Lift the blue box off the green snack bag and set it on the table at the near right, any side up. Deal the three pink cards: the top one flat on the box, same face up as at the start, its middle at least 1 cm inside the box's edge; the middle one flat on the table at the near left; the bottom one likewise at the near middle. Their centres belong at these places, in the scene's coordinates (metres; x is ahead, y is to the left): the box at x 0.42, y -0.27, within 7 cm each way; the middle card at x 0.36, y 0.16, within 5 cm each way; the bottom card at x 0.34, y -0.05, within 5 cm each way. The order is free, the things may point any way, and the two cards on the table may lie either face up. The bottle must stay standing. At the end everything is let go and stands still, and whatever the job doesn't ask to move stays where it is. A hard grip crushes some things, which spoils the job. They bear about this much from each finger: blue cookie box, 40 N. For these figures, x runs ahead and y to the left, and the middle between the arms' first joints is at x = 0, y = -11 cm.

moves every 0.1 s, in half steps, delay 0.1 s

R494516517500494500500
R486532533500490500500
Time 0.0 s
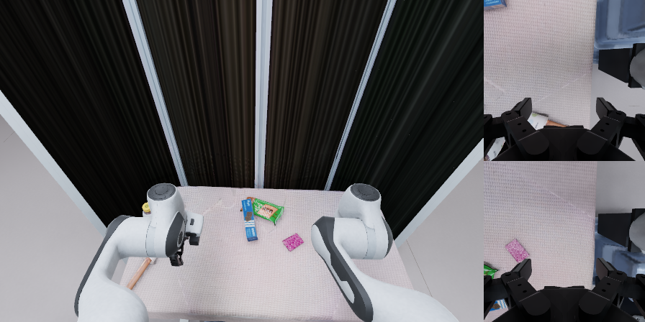C546 R574715346500600499497499400085e571629229 L446716345498600499497499400085e447630228

R478552554500484500500
R472568569500480500500
R469578575497476499500
R469580580497476499500
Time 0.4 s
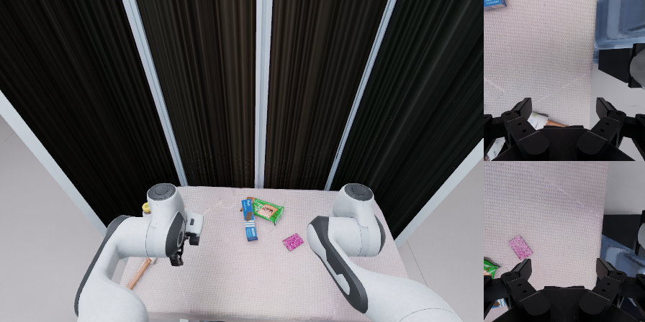C546 R572721352500600500503500400085e572626236 L446716345498600499497499400085e447630228

R468578582497476499500
R469576584497476499500
R468576585498476501492
R468576585498476501492
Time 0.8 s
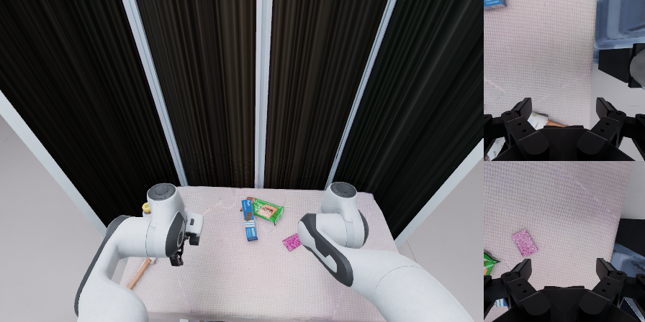C546 R567732363500600500516500401083e572622253 L446716345498600499497499400085e447630228

R468576585500476500494
R468578585500476500500
R468578585500476500500
R468578582498476501500
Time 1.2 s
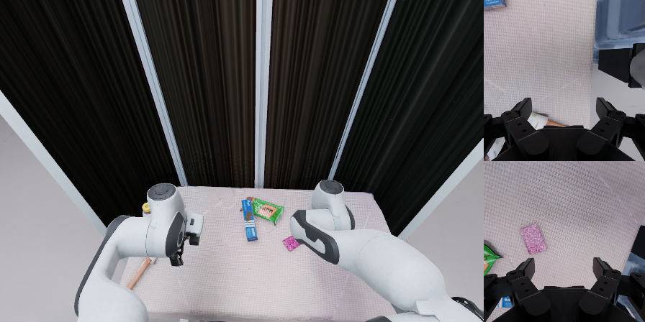C546 R563740372500600500525500403077e572622267 L446716345498600499497499400085e447630228

R470582581497474499500
R471586579500474500500
R472590576500474500500
R475596569500474500500
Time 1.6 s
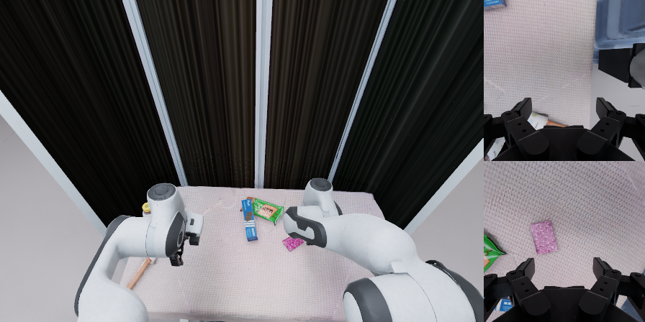C546 R559752382500600500537500407077e570624284 L446716345498600499497499400085e447630228

R477600561500476500500
R480596555500478500500
R485576543502484499500
R489568534501486497500
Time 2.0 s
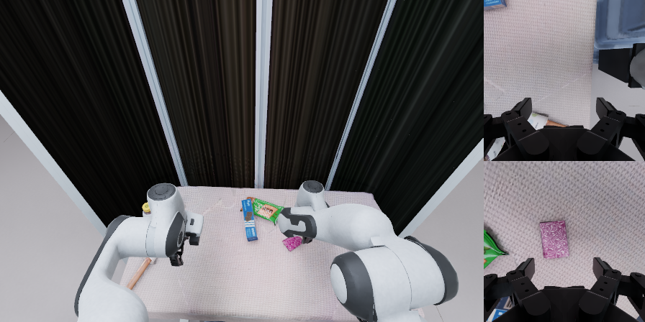C546 R556764389499600499546500411077e569629296 L446716345498600499497499400085e447630228

R492558527501488497500
R494552522502488499500
R495548519502490499500
R495544516502492499500
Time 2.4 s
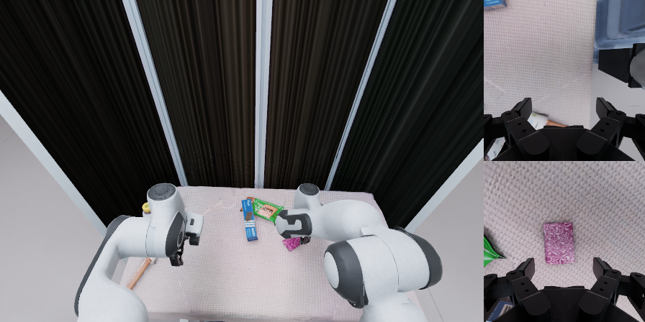C546 R556771391499600499549499413077e568632303 L446716345498600499497499400085e447630228

R496538514502492499500
R496534514502492499500
R496532514503492498500
R498532513503492498500
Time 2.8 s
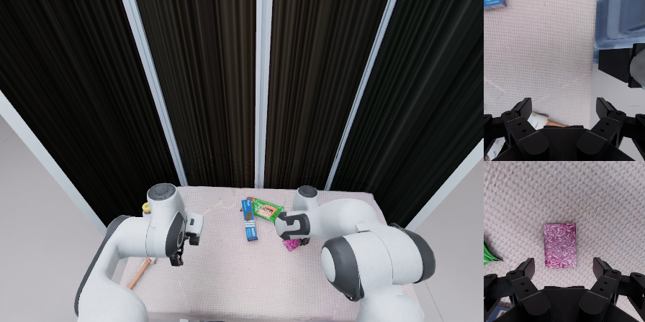C546 R556774391499600499550499414077e568634306 L446716345498600499497499400085e447630228

R498530513502492499500
R497526511502494499500
R497520511
R497514511
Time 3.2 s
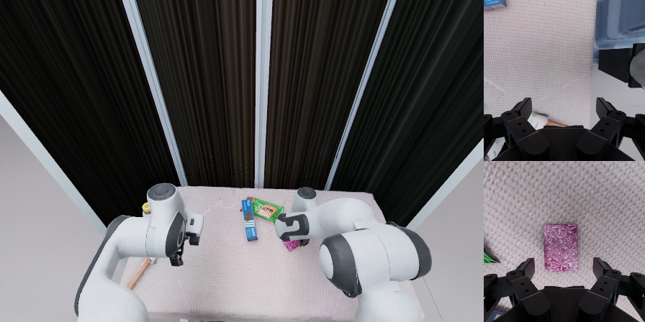C546 R555777391500600499552499414077e567635308 L446716345498600499497499400085e447630228

R498512508
R498510508
R498510508
R498508505
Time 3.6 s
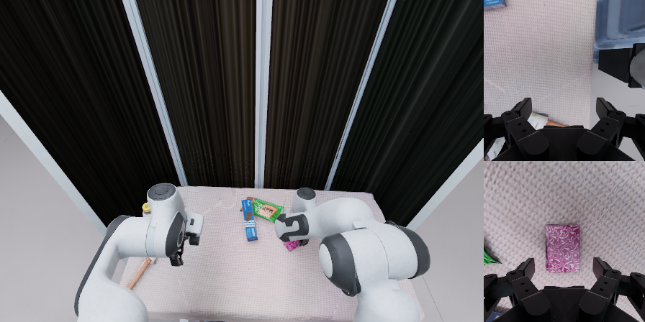C546 R555778392500600500553500415077e567635309 L446716345498600499497499400085e447630228

R500506504
hold
hold
hold
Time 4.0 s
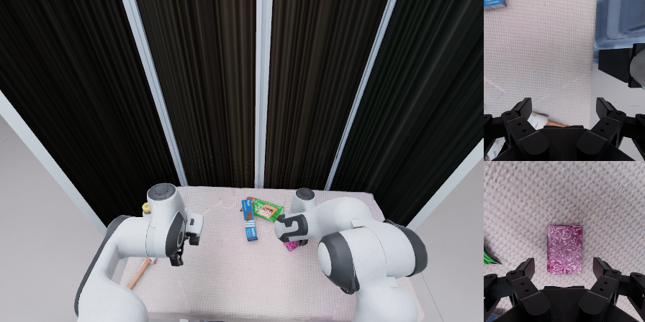C546 R555779393500600500553500415077e567636310 L446716345498600499497499400085e447630228

R502496499
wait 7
R501498497
hold
R501498497
hold
hold
hold
R503522498500498500500
R506540499500496500500
R508552498
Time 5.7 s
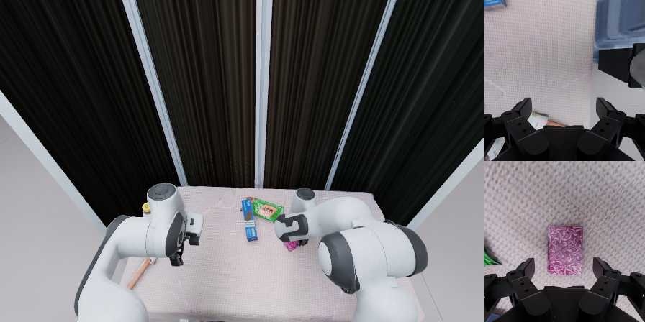C546 R555779393500600500554500416077e567637311 L446716345498600499497499400085e447630228

R506560506
R501560511
R499548514
R498540517
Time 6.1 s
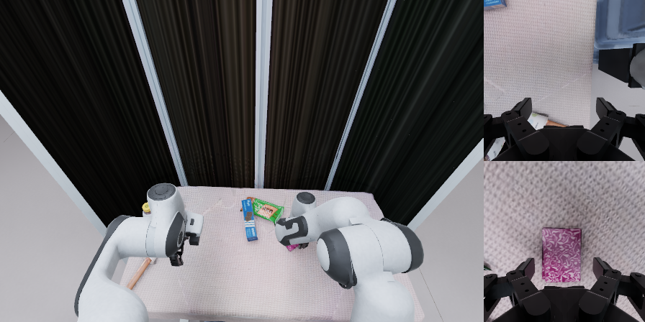C546 R556785392500600500554500416077e568639313 L446716345498600499497499400085e447630228

R498532517
R498530517
R499528514
R499528514
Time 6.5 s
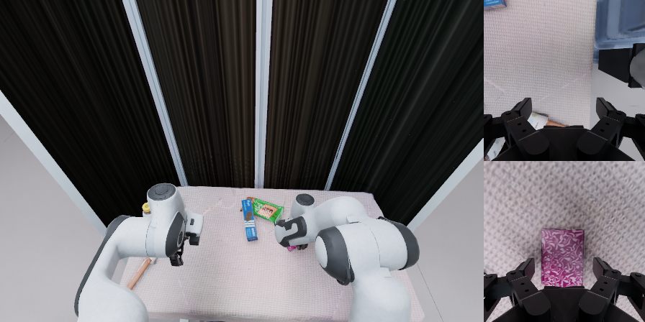C546 R556788392500600500555500416077e567640315 L446716345498600499497499400085e447630228

R501526513
R501526513
R501526513
R501526513
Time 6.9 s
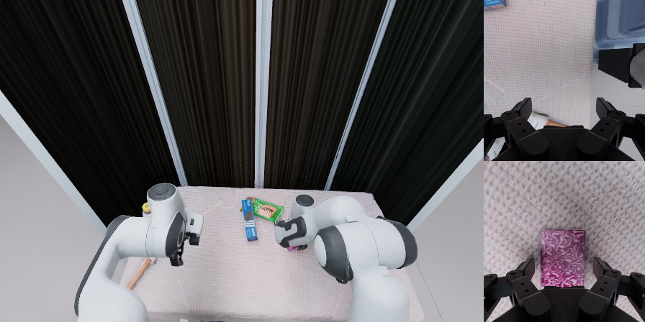C546 R556789392500600500555500416077e567641316 L446716345498600499497499400085e447630228

R501526513
R501526513
R501526513
R501524513
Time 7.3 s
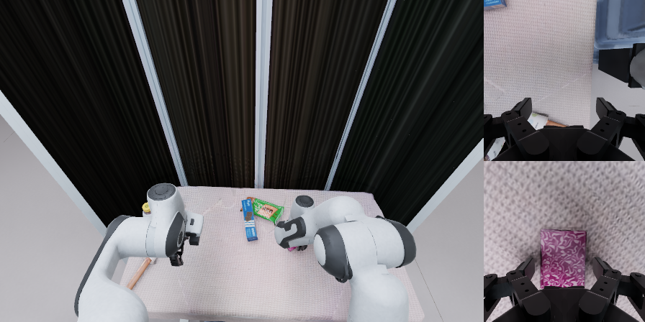C546 R556790392500600500555500416077e567642317 L446716345498600499497499400085e447630228

R501520513
R501518513
R501516513
R501516511
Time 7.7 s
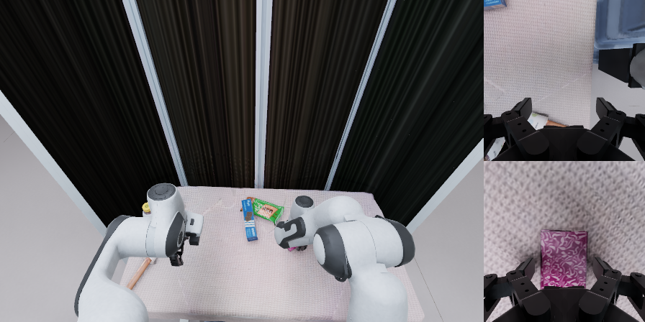C546 R556791393500600500555500416077e567642318 L446716345498600499497499400085e447630228

R501516511
R501516511
R501516511
R501504506
R501490502
R503490501
R503490501
R504492500
R503494498
R503494498
R503494498
R503494498
R503494498
R503494498
R503494498
R502496496
R502498496
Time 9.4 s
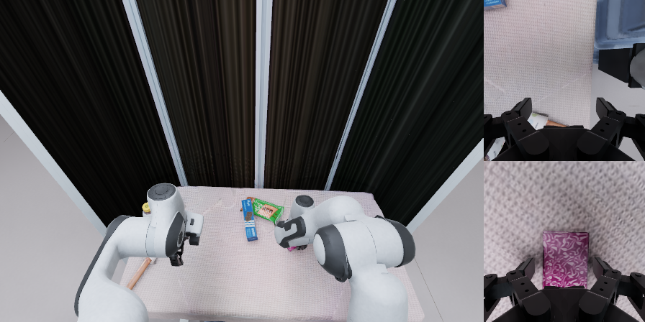C546 R556790393500600500555500416077e567642317 L446716345498600499497499400085e447630228

R502500495
R501500493
R501500493
R500500496
hold
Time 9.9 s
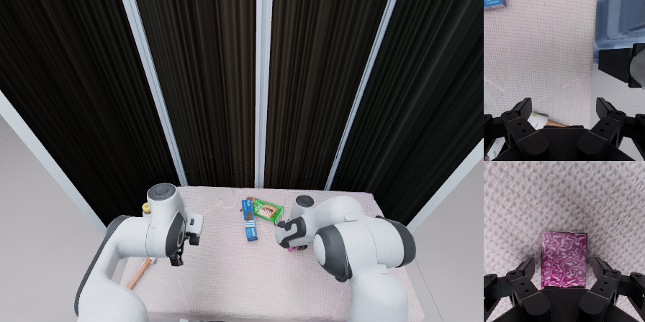C546 R556790393500600500555500416077e567642317 L446716345498600499497499400085e447630228

hold
hold
R500500500500498500476
R500500500500498500476
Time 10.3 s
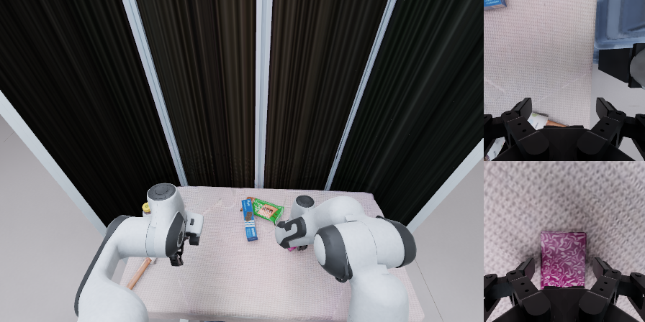C546 R556790393500600500555500416074e567642317 L446716345498600499497499400085e447630228

R500500500500498500479
R500500500500500500488
R496504505
R496506505
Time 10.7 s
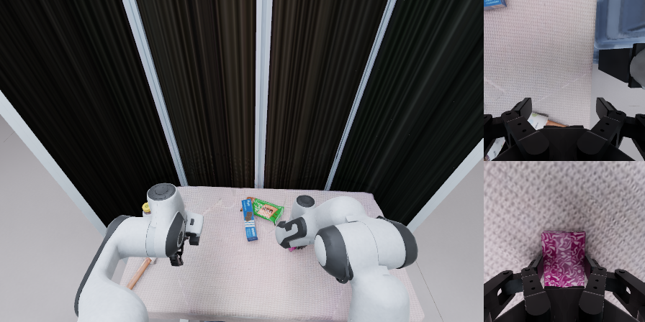C546 R557789392500600500555500417053e567641316 L446716345498600499497499400085e447630228

R496506505
R496506505
R496506505
R498506504
R498506505
R498506505
R498492504
R498478504
R499452503
R498428501
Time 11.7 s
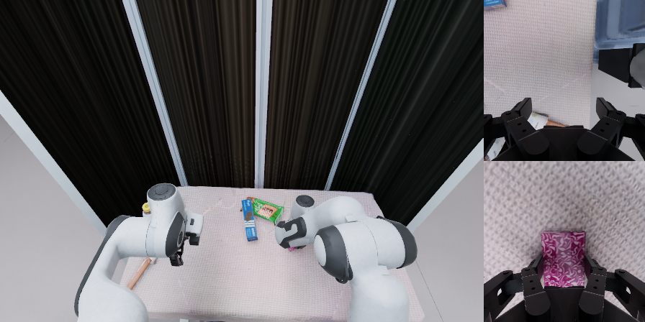C546 R556789393500600501555500417053e567641316 L446716345498600499497499400085e447630228

R500406496
R500392488
R500412484
R498438480
